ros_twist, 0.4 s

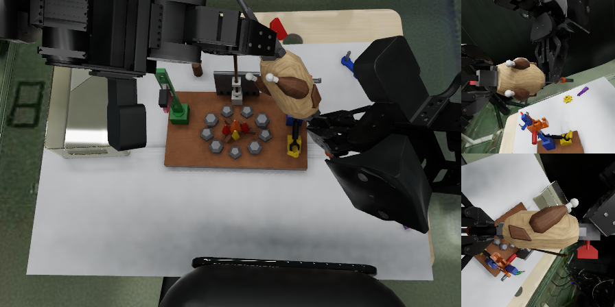R 328 -83 295, 40 58 -72, 76 -64 -9, 13. L 402 5 396, 15 -83 -54, 42 55 -72, 36. Camera 137 8 821, 29 6 -96, 1 -100 -6

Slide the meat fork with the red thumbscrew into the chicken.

right_twist: {linear: {x: -0.035, y: -0.024, z: -0.075}, angular: {x: 0.41, y: 0.43, z: 0.58}}
right_gripper: {position: 0.000}
left_twist: {linear: {x: 0.053, y: 0.049, z: 0.024}, angular: {x: 0.02, y: 0.39, z: 0.32}}
left_gripper: {position: 0.037}
